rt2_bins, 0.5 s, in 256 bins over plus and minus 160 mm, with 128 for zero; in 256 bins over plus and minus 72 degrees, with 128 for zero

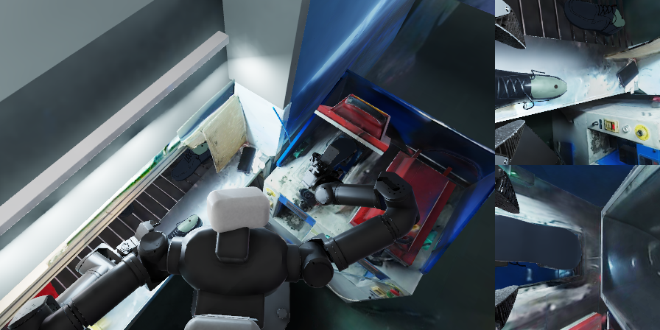R 493 -383 230, 63 -47 -62, -60 -80 0, 92. L 159 318 134, 56 -40 -72, -64 -76 -7, 92. Camera -130 -47 1351, 46 3 -89, 6 -100 0

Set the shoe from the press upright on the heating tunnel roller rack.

0 151 124 100 128 133 118 0 128 128 128 128 128 128 0
